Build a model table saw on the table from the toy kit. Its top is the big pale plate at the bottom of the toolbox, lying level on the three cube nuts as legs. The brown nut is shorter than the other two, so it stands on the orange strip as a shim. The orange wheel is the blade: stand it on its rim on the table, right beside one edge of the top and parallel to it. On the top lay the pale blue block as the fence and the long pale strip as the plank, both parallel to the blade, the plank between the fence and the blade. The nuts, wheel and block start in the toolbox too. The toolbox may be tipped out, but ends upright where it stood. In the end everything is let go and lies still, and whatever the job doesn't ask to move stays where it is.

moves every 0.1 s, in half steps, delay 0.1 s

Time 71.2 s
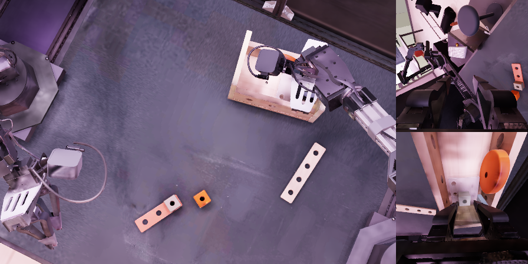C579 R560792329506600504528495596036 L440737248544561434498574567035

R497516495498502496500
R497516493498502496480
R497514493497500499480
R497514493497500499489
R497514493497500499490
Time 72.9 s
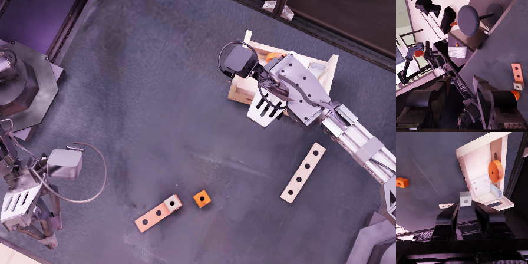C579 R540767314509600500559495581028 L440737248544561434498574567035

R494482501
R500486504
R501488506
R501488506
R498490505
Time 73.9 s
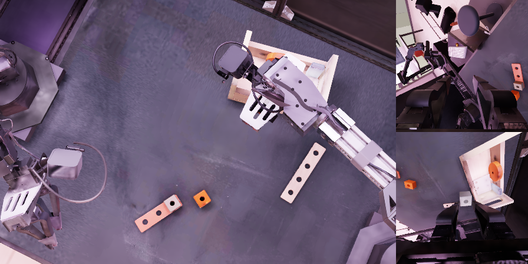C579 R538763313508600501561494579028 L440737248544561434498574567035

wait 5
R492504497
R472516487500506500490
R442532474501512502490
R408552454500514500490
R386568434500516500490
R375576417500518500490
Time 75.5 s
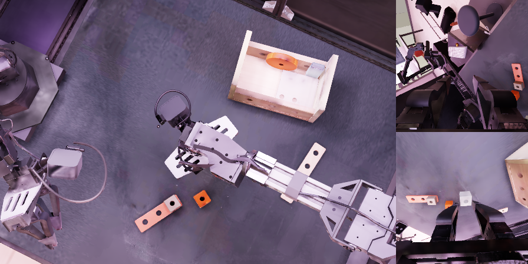C579 R503785288506600501581494559028 L440737248544561434498574567035

R459540446500506500490
R479524474
R492512493
R497506499
R498506501
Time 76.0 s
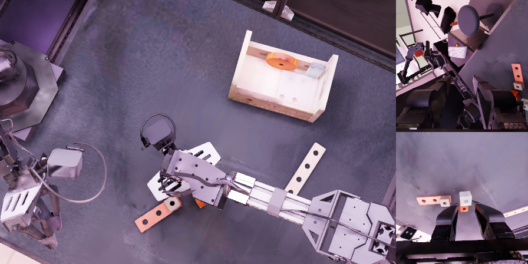C579 R496790279506600501583495555028 L440737248544561434498574567035

R498506501
R498506501
R500504500
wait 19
R504514498
R505524496
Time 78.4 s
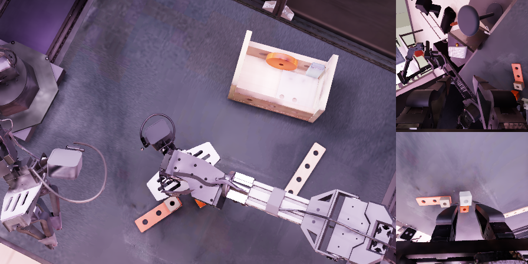C579 R495791279506600501583495555028 L440737248544561434498574567035

R506534495501500497490
R511540495
R512536492
R509530491
R507526492
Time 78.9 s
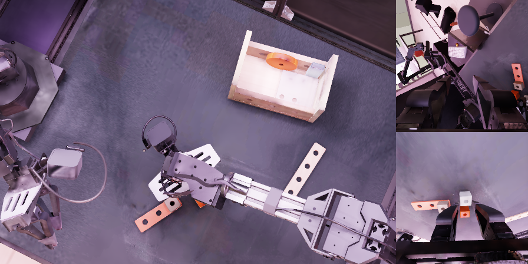C579 R496797279506600501583494555028 L440737248544561434498574567035

R506518493
R506512493
R504508494
R498504496
R500504496499498498514
R500504496500498500512
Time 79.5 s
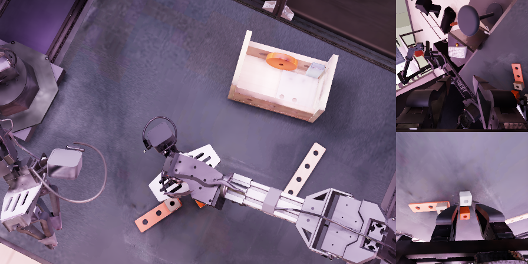C579 R496798279506600501583494555029 L440737248544561434498574567035

R500504496500498500508
R500504496
R502504495
R500502496
R498468496
R496434500501500502500
R524412522502514499500
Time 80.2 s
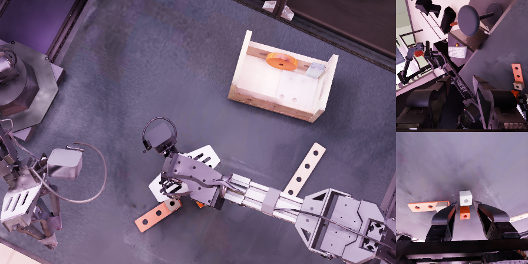C579 R496797278508600501583493555038 L440737248544561434498574567035

R551400549503528497500
R565398573505536496508
R567396588505540497508
R540424558505528502505
R516454530503514503500
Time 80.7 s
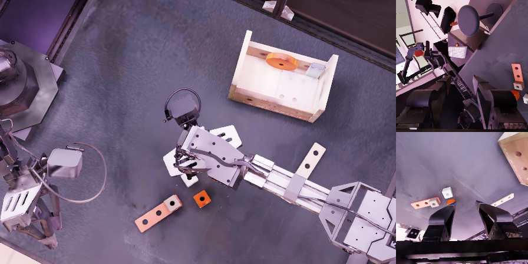C579 R507780289512599500592489537045 L440737248544561434498574567035

R499476507
R495482503
R495484503
R496486502
R496486502
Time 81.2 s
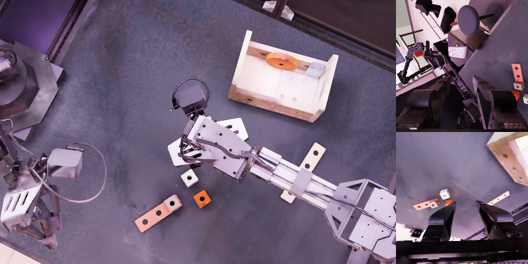C579 R509777291512599500593489534046 L440737248544561434498574567035

R498490501
R498494501
hold
hold
hold
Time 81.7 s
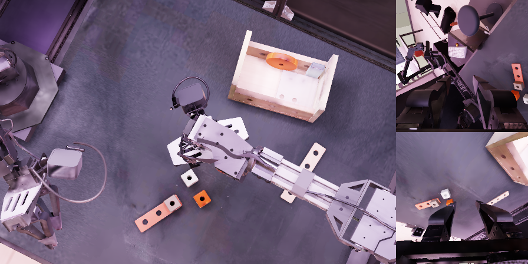C579 R508776291511599500594489534046 L440737248544561434498574567035

hold
R515500522501506497500
R552496579502528495500
R611494649504554489500
R672494700506578484500
R710500700502586481500
R702502660501576484500
R647506599500552487500
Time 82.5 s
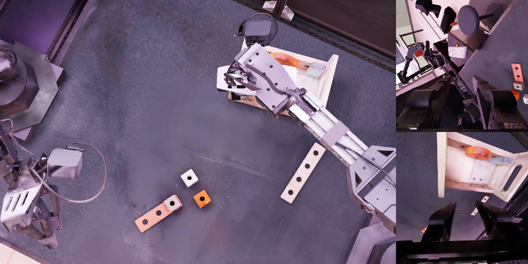C579 R537772324518598497598482488046 L440737248544561434498574567035

R573508543498524492500
R520512510497506495500
R502514499
R502516499
R502516499
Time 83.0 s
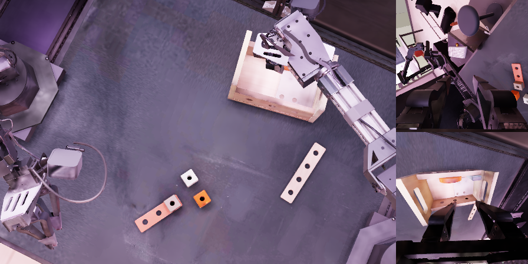C579 R551771333521598495594479472046 L440737248544561434498574567035

R504516498
R502512499
R502506499
R502504499
hold
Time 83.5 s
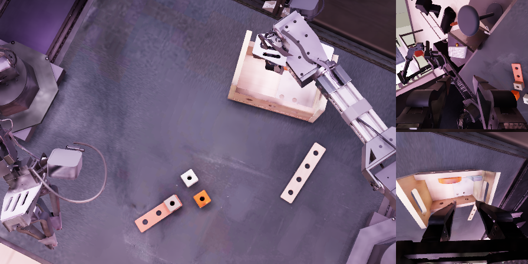C579 R551773333522597494593478472046 L440737248544561434498574567035

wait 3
L507500501499498498500
L525502502498494496500
L552506507496486495500
L584512514495478494500
L611518526493472490500
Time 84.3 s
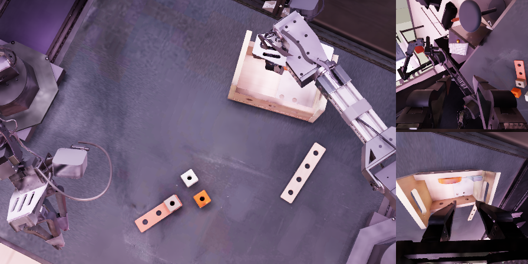C579 R551773333522597494593477472046 L445737248548558435497576565035

L630524537490468489500
L643528552490466487500
L651530569489464485500
L653534588488464484500
L650540605488464484500
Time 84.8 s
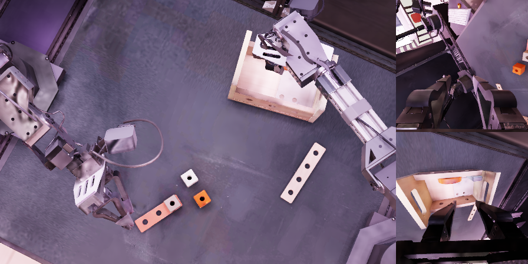C579 R551773333522597494593477472046 L475741258569548445489581557035

L642544621487466486500
L629546634485468487500
L609550644485472487500
L588554651484476490500
L568552656481478491500
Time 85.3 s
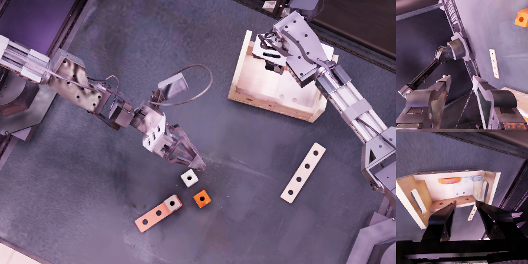C579 R551773333522597494593477472046 L505751285585534460485588544035

L547550654479480492500
L527548648475482494500
L510544641473482495500
L496540630473484495500
L485534615472486493500
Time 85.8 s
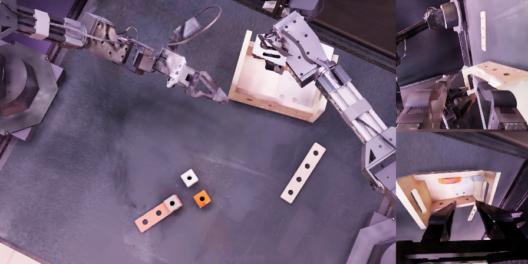C579 R551773333522597494593477472046 L515763319592524468484595526035

L477528601473488495500
L473520585475490494500
L474514567480492494500
L476510549485494496500
L482504528490496498500
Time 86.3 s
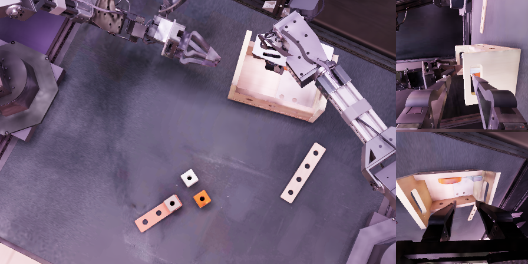C579 R551773333522597494593477472046 L511768339595515472487599508035

L489500514495496498500
L494498505
L495498503
L495498503
L495496503
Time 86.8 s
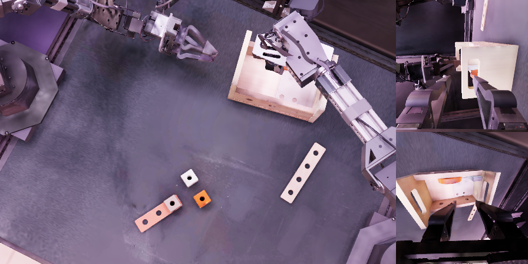C579 R551773333522597494593477472046 L510769341595513472487599505035

L495496503
L495496503
L497496503
L499494503
L499494503
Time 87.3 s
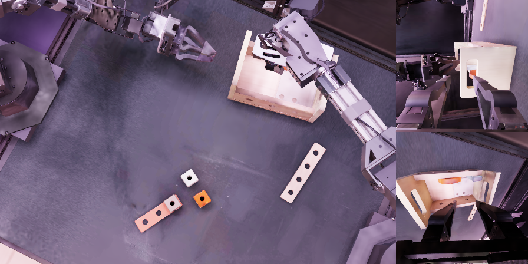C579 R551773333522597494593477472046 L509770341595514473487599504035

L500494500
hold
hold
hold
hold
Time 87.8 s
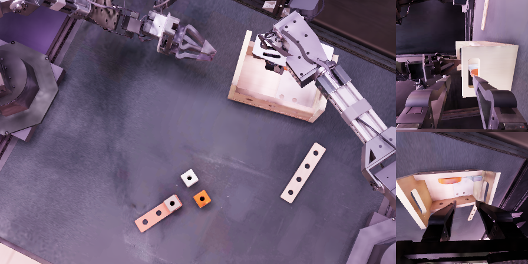C579 R551773333522597494593477472046 L509769341595513473488599505035

R501512497 L510502498
R503524497 L520504495
R503532497497500499500 L527506492
R503536497 L533508485
R504538494 L534510482
R504536494 L534510484
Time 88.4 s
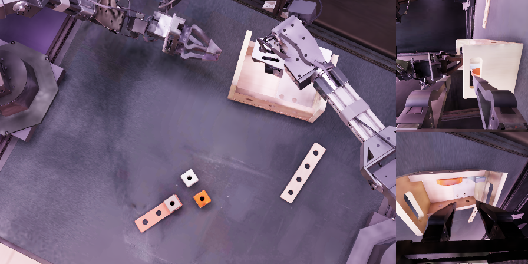C579 R552778332522597493593477473046 L513769341596513474488599504035

R502526495 L525510486
R502528495 L527508487
R503532497 L532508487
R501536497 L537510485
R501536497 L538510482
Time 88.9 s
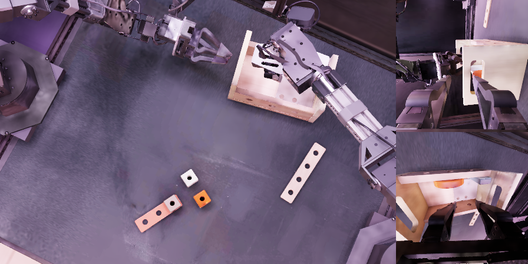C579 R552784331522597493593477473046 L518770340596513474488599505035

R503536497 L536510483
R503530497 L531508486
R501528497 L521506488
R503528497 L511504490
R503526497 L507506492
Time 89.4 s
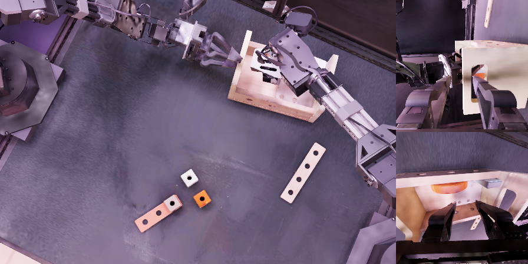C579 R552790331522597493593477473046 L523770338596513474488599505035

R503524497 L508504494
R502524499 L508504494
R502522499 L507506492
R504520498 L506502493
R503518497 L504502494
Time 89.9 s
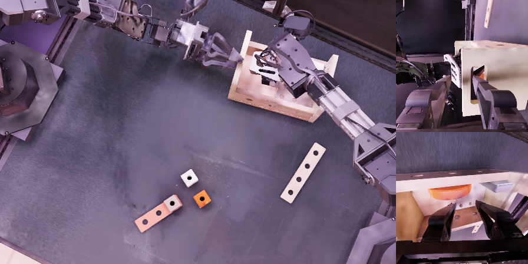C579 R552795331522597493593477473046 L523771338596513474488599505035

R504516498
R504516498
R504514498
R504512498
R504512498
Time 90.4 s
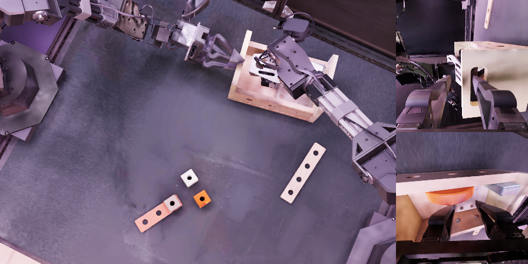C579 R552798331522597493593477473046 L524771337596513473488599504035

R504510498
R504512498 L499500498498500501465
R504512498 L498500501500500500465
R504512498 L500496500500500500480
R503510501 L500490500501500497486
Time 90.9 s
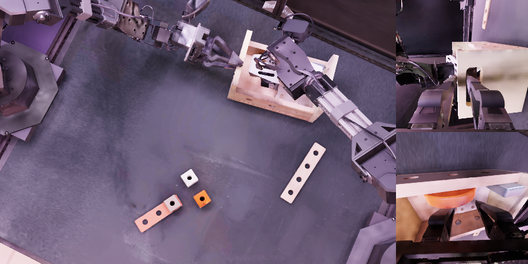C579 R552798331522597493593477473046 L524772337595515473486599504015

R501508502 L500492500499500498486
R500506504 L500494500499500498486
R498504505
R499504507501502502500 L500496500
R498504505 L500496500
R496504506 L500496500
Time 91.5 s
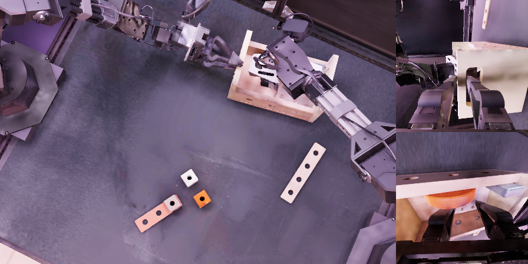C579 R552798331522597493593477473046 L524772337595514473486599504015

R496504506 L500496500
R496504506 L500496500
R496504506 L500496500
R498504505
R498504505
R498504505
R506504499
R515504493499502498500
R521504493
R525504493
R523504494
R520504495
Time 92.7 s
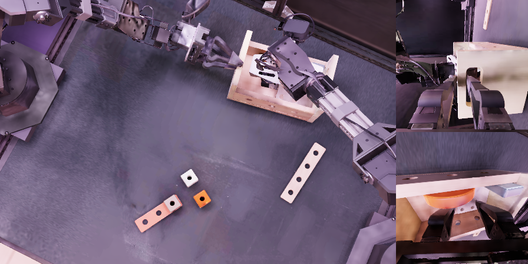C579 R552798331521598494594478473046 L524772337595514473487599504015

R516496501497502499500
R511488506500502500500
R513480505
R514472507
R516466506500502496500
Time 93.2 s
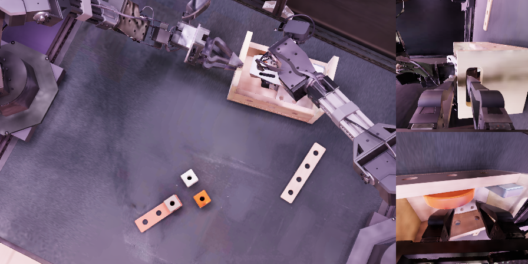C579 R552798330521597493594478473047 L524772336595514473487599504015

R518460509498502492500 L501500506
R519456509499500487500 L501500506
R521454508498500486500 L501500506
R521466508499500489500 L501500506
R521468508499502487500 L501500506
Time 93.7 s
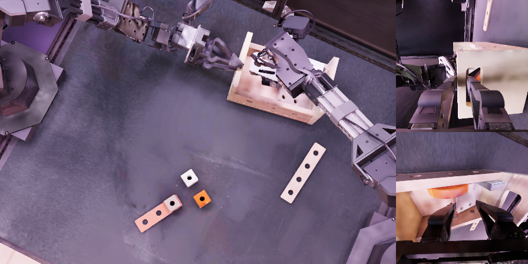C579 R553792330527596491592472474047 L524772336595514473487599504015

R526466508497502484500 L501500506
R527464505495502480500 L501500506
R529468504497502479500 L501500506
R529470504496502478495 L500500504
R527472501495502476495 L500500504
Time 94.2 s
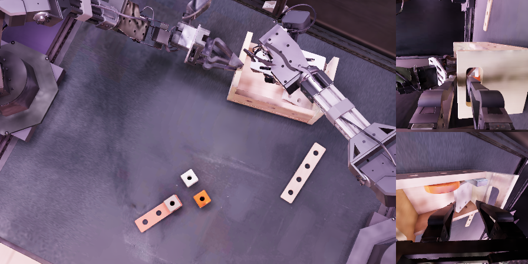C579 R555785330537592489589461475047 L524772336595514472487599504015

R526476503494502477486 L500500504
R523482502494502478488 L500502504
R523486502494504478482 L500500504
R525490502494502478487 L500500504
R527494501494502478482 L500500504
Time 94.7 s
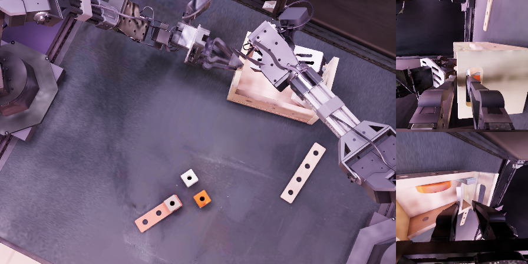C579 R558780329551585486582447477025 L524772336595514472487599504015

R527498501495502480488 L500500504
R529500500493502481484 L500500504
R529504500493502481489
R529504495492502482500
R528506494492500484500
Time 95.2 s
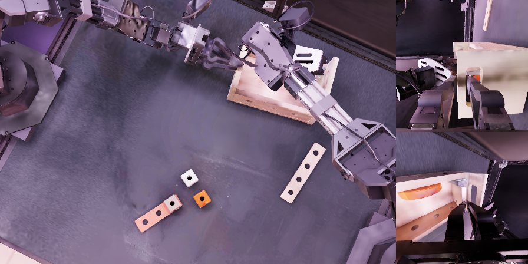C579 R563778328562576482573435478000 L524772336595514472487599504015

R528510494492500488500
R528508494493500490500
R527508492494500492500
R523508494496502495500
R518508496
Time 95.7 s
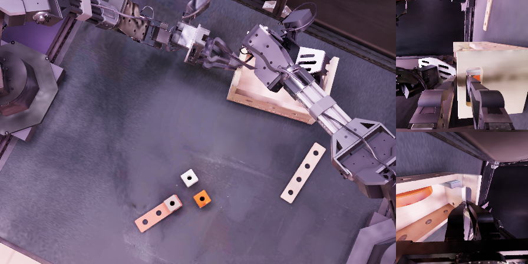C579 R567778327568570481568429480000 L524772336595514473487599504015

R510508498
R510508498
R510508498
R506504499
R504500500
R503496503
R500494504
R497492503
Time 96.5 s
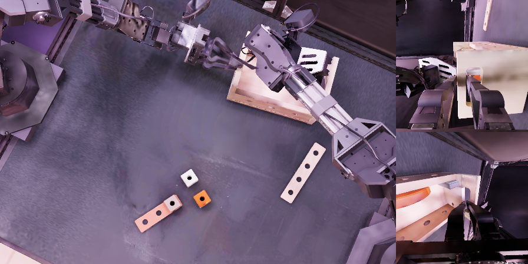C579 R567778327568570480567429480000 L524772336595514473487599504015

R498490505501500502500
R498490505
R494490505 L500500496500502500520
R494490505503500503500 L500502496500502500520
R492492506 L500500496500502500515
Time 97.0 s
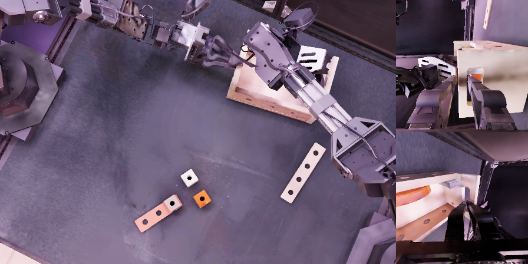C579 R567777327568570480568429481000 L524771338596514474487599504025

R490492507502500504500 L500502491
R489490505503500505500 L500504487
R489492505 L499504489
R489492505 L500504491
R487492506502500504500 L500504491
